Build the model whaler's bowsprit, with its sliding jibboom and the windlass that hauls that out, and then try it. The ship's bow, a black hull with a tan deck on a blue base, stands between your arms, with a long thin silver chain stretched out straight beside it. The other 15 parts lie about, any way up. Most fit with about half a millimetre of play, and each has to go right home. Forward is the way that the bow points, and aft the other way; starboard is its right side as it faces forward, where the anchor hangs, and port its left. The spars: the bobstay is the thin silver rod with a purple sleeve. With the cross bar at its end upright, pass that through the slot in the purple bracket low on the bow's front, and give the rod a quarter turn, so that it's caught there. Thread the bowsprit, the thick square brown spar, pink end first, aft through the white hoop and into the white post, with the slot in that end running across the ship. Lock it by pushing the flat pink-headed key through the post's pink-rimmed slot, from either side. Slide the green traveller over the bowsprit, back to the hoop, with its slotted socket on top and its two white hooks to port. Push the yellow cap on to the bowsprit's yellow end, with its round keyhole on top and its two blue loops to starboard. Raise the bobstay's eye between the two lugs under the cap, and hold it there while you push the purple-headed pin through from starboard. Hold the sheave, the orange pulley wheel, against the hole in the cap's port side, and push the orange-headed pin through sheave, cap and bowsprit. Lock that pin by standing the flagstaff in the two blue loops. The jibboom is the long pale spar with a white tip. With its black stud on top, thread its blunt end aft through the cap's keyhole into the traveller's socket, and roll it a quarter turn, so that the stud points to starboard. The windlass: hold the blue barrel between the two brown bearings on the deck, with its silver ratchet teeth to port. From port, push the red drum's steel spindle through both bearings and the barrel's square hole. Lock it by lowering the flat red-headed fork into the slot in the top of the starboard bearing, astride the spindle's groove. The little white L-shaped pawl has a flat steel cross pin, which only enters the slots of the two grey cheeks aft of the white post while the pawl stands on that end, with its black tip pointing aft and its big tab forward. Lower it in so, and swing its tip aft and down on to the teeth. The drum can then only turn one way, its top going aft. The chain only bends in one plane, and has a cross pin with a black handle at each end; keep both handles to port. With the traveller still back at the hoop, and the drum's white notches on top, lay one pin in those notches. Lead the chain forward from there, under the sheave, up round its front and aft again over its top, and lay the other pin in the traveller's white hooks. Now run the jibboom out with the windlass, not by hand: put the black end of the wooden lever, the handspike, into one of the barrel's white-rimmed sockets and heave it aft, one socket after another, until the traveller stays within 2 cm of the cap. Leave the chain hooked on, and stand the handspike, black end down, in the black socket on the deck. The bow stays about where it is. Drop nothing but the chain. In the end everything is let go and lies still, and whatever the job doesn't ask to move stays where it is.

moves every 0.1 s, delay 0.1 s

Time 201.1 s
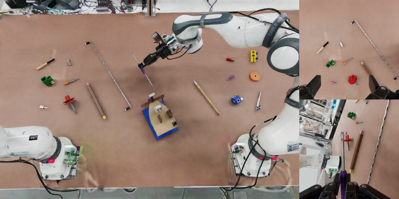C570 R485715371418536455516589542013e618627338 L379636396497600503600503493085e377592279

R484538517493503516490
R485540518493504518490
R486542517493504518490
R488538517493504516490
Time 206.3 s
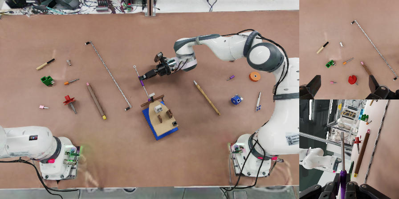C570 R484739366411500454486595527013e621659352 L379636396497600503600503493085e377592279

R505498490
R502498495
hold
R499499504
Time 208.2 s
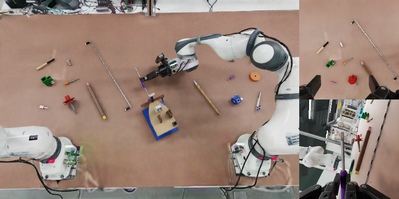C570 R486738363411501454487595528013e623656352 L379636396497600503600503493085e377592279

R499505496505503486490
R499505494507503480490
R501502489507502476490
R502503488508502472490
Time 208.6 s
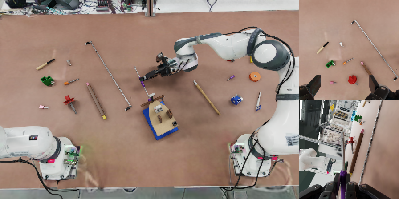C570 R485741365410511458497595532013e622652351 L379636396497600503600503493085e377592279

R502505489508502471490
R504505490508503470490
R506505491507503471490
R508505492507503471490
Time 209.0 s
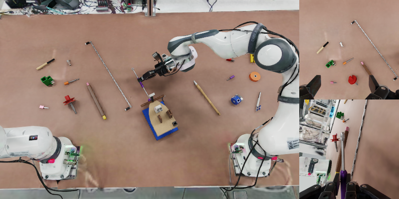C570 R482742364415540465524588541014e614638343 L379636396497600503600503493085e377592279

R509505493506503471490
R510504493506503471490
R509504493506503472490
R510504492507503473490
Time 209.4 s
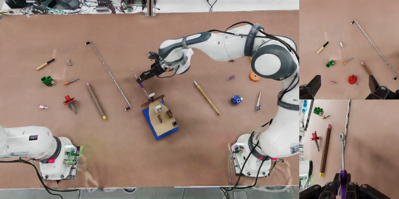C570 R482745364427563473547575546013e605630334 L379636396497600503600503493085e377592279

R511504493507504473490
R512503493507504473490
R512503492507504473490
R511503492507504473490
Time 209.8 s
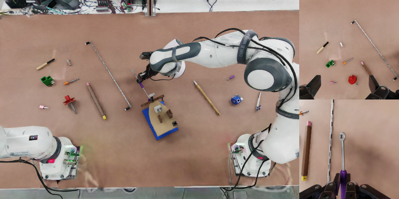C570 R483746365442579481564559550013e596625324 L379636396497600503600503493085e377592279

R510505491506504473490
R509506491505504473490
R509508491504504473490
R510508491504505473490
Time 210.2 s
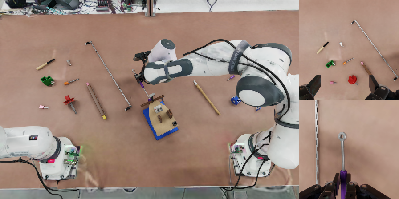C570 R484747366464593494579534551014e587623312 L379636396497600503600503493085e377592279

R509509491504505472490
R508512491505505472490
R508514491505505471490
R507519490500503476490
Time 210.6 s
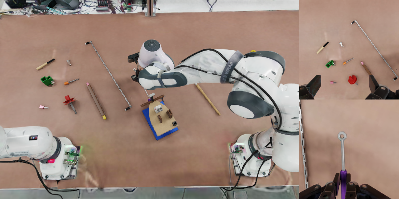C570 R485747366483599501586514549013e581625306 L379636396497600503600503493085e377592279

R507523490495502481490
R508524490491502485490
R508523489490502487490
R508520488490501489490
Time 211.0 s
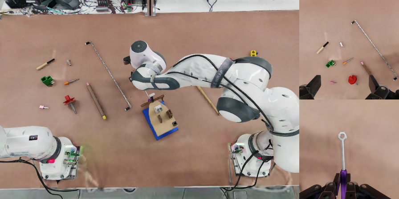C570 R485751367498600499588502547013e576632306 L379636396497600503600503493085e377592279

R507518488490501490490
R508517488490501491490
R507516488490500491490
R507513488491500492490
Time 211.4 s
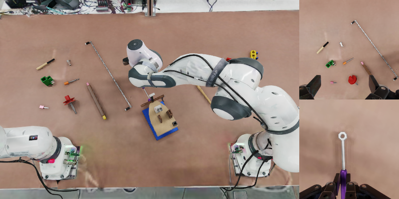C570 R485755366503600493589501546013e574638308 L379636396497600503600503493085e377592279

R506509489493499493490
R505506489495499495490
R505503489496499495490
R505501490497499496490
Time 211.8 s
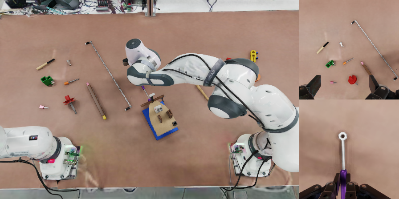C570 R486757366505599490589500546013e573642310 L379636396497600503600503493085e377592279

R505501490497499496490
R505501490497499496490
R505501490497499496490
R505501490497499496490
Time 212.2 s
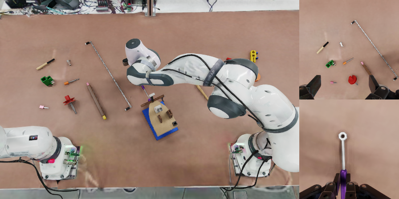C570 R486757366505599489589500546013e573642310 L379636396497600503600503493085e377592279

R505501490497499497490
R505501490498499497490
R505501490498499497490
R505501490498499497490
R505501490498499497490
R503497495501499500490
R500494500504499502490
R500490500506499503490
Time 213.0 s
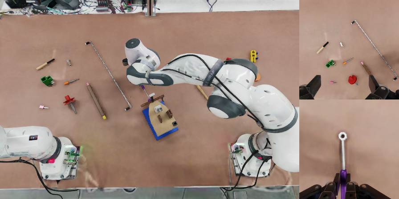C570 R486757366506599489589500546013e573642310 L379636396497600503600503493085e377592279

R500486500509499505490
R501481501511500505490
R503477502513500505490
R506478499511501504490
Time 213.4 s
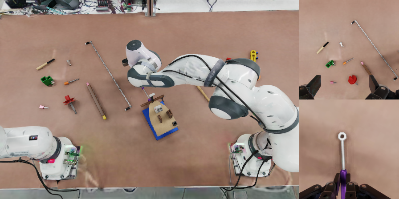C570 R484756366501600494588502548013e573638308 L379636396497600503600503493085e377592279

R508482497509502502490
R510485495506502501490
R510487493505503500490
R510488492505503500490
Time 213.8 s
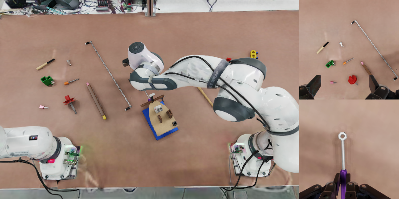C570 R484753366498600498587502549012e575634306 L379636396497600503600503493085e377592279

R511489490505503500490
R511490489504502499490
R511490489503502499490
R510491490503503498490
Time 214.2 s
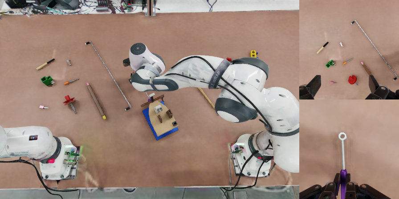C570 R485753365497600500587503549012e575632305 L379636396497600503600503493085e377592279

R510491492503503498490
R507490496503503499490
R506488499503503499490
R504489500503502500490
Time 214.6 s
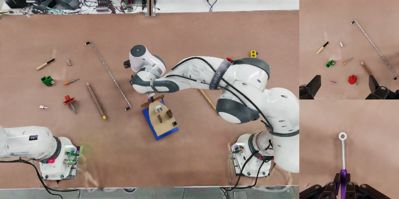C570 R486753363498600500587501548012e576631304 L379636396497600503600503493085e377592279

R503491501
R501495502
R501499502
R500501502
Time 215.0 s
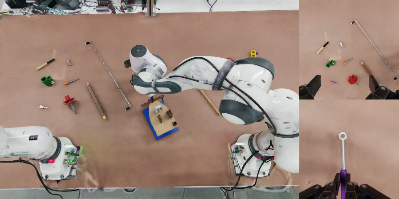C570 R487750362498600502588500547012e577628302 L379636396497600503600503493085e377592279

R500502502
R500502502
R500502502
R500502502
R500502502
R500502502
R500502502
R500502502
R500502502498500503490
R500502502497500507490
R499502502495500511490
R500501499493500513490
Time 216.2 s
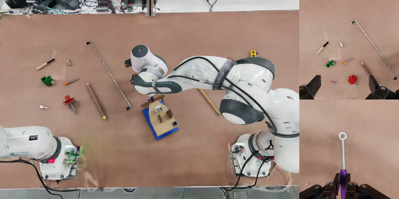C570 R487751364496600503588502547013e577628303 L379636396497600503600503493085e377592279

R501498496491500514490
R501495495491500514490
R501495495492499514490
R501494495492499514490
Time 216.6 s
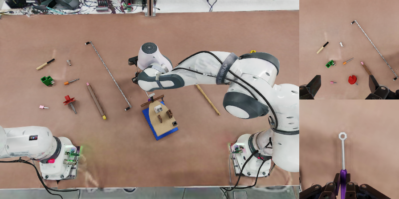C570 R486752364484599497588516545012e580627307 L379636396497600503600503493085e377592279

R502494495492499514490
R502495495492500514490
R502495495492500514490
R502495496492500514490
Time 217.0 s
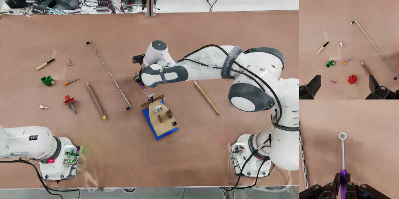C570 R486752364471595490585530544012e585625312 L379636396497600503600503493085e377592279

R502495496492500515490
R502496496492500515490
R502496497491500515490
R501496497492500515490
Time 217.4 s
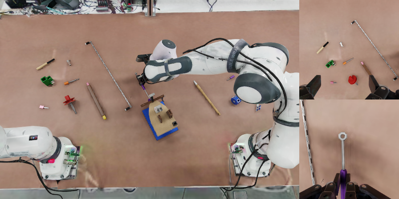C570 R486752364459590483580544540012e589625317 L379636396497600503600503493085e377592279

R500497499492500515490
R499499500492501515490
R499501501492501515490
R498502502492501515490
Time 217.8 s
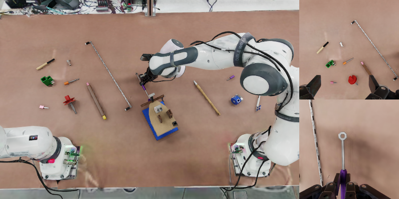C570 R487751363448582476574557536012e595625323 L379636396497600503600503493085e377592279

R498503502492501515490
R497503502492501515490
R497503502492501514490
R497502502492501515490
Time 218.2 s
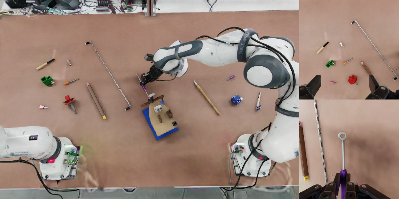C570 R487752363439574472567568531012e600628329 L379636396497600503600503493085e377592279

R496501502492501515490
R496501502492500515490
R495501502492500516490
R495501501492500516490
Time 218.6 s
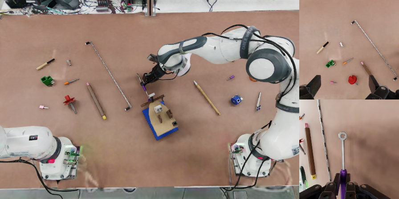C570 R488752363431565468560576525012e604631335 L379636396497600503600503493085e377592279

R495501501491500516490
R495501501491501516490
R494501501491501517490
R494501501492501517490
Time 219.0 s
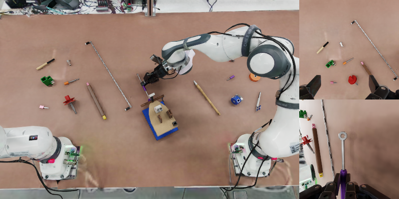C570 R488753363425555464552583519012e608636340 L379636396497600503600503493085e377592279

R494500501494500514490
R494499501496500511490
R494498501498500508490
R495497502499501506490
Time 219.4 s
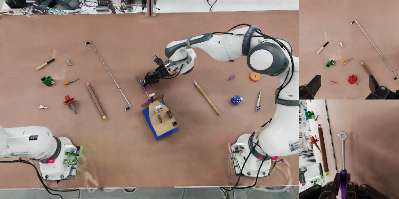C570 R488754363420546461545588513012e611640343 L379636396497600503600503493085e377592279

R495497502500501506490
R495497502500501506490
R495497502499501505490
R496498502499501504490
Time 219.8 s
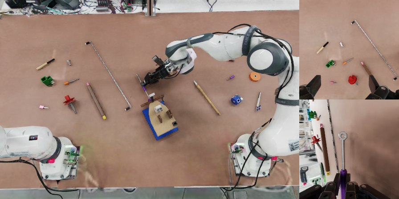C570 R487754362419545461543589514012e611641344 L379636396497600503600503493085e377592279

R496499502
R496499502
R496499502
R497499502
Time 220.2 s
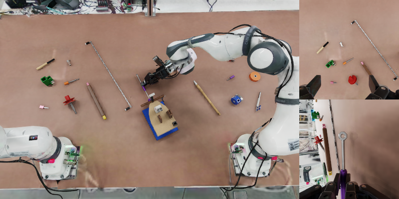C570 R487754362418542461540591513012e612643345 L379636396497600503600503493085e377592279

R498498503
R498498503
R499499503
R499499502
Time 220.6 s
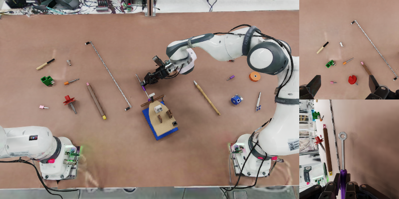C570 R487753363418541461540591513012e612643345 L379636396497600503600503493085e377592279

hold
hold
hold
R500501500500500499514
R500501500500500499513
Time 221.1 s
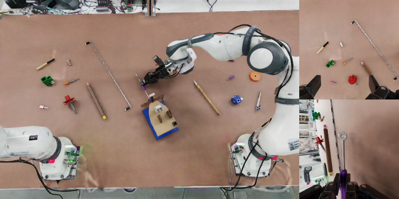C570 R486753363418541461539591513012e612643345 L379636396497600503600503493085e377592279

R500501500500500499513
hold
R502501501
R503501501
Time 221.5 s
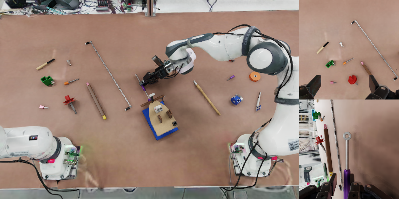C570 R486753363418541461539591513026e612643345 L379636396497600503600503493085e377592279

R503501501
R502500501
hold
hold
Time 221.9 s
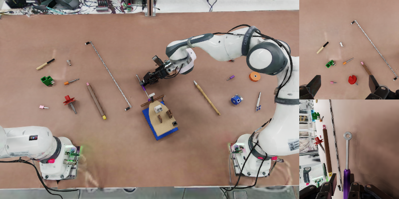C570 R486754363418542461540591513026e612643345 L379636396497600503600503493085e377592279

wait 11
R501500498
R501500498
R501500498
R501500498500500499512
R501500498500500499512
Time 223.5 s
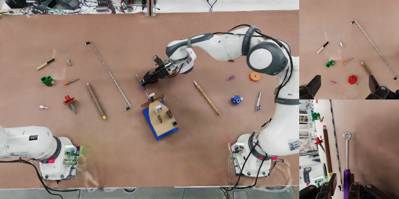C570 R486753363418542461540591513026e612643345 L379636396497600503600503493085e377592279

R501501499500500499511
R502501499
R502501499
R502501499
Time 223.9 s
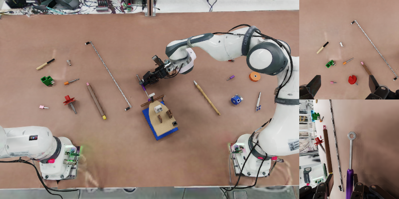C570 R486753363418542461540591513038e612643345 L379636396497600503600503493085e377592279

R502501499
R502501499
hold
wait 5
R509495504 L504513494498498500468
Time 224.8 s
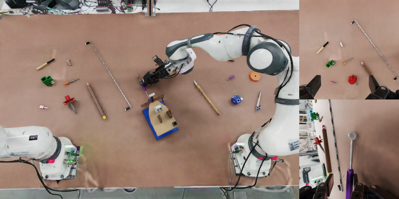C570 R486753363418543462541590513038e612642344 L379636396497600503600503493085e377592279

R518490508 L508526487496496499468
R518490507 L508527487496495499469
R524487508 L512534483496494498485
R528486507498500499500 L515537480496493498500
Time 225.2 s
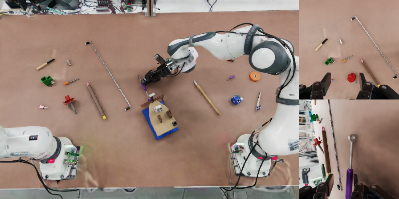C570 R490752366418544463542590514038e613640344 L379642394497600499600503495053e377592278

R532486508498500498500 L517540476496492497500
R525488505 L515530478497493498500
R529488506499500497500 L514531476498493498500
R534489507499500495500 L515532475497492498500
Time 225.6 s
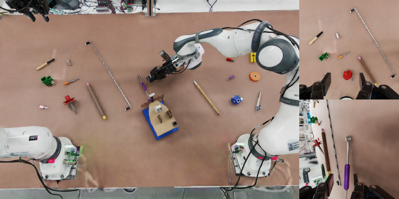C570 R498750369419546463545588513038e618635343 L382653390499600493600501501053e377592277

R540489508498500493500 L517537472497492497500
R532490506498500495500 L514529477498493498500
R534491506498501495526 L514531477498493498500
R536493506499501495526 L515533476497492498500
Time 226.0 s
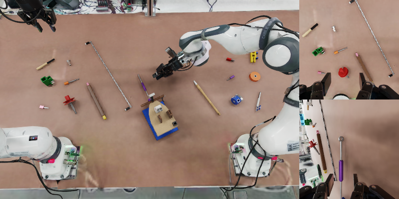C570 R508748374422552465551585512038e621629340 L386663385500599488600500506053e378591275

R541495507498501493525 L516538473496491497500
R531494505498500495511 L514529478497493497500
R532493506498500495500 L514530477498493498500
R534493507499500495500 L515531477497492498500
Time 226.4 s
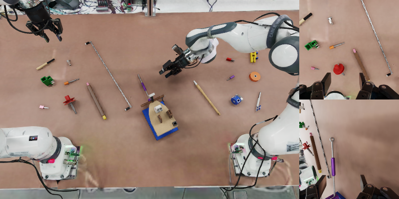C570 R519747377426558466558581510063e623624338 L389673380503598483599499512053e378591274

R539494508499501493500 L517536474497491498500
R530494505499500495500 L514528478498493498500
R532494505498500495500 L514530477498493498500
R534494506498500495500 L514531476497492498500
